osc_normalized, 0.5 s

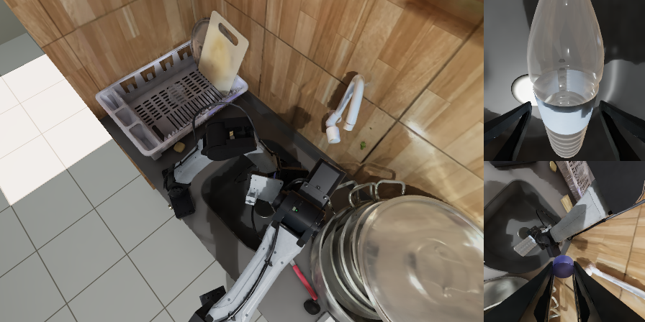R 274 29 473, 14 68 -72, 39 63 67, 29. L 351 116 62, 13 -8 -99, 99 4 13, 98. Camera 76 -189 1110, 18 42 -89, 92 -39 0

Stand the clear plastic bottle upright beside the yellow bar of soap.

[0.000, 0.000, 0.000, 0.000, 0.000, 0.000, 0.55, 0.006, 0.000, -0.078, 0.000, 0.000, 0.000, -1.00]
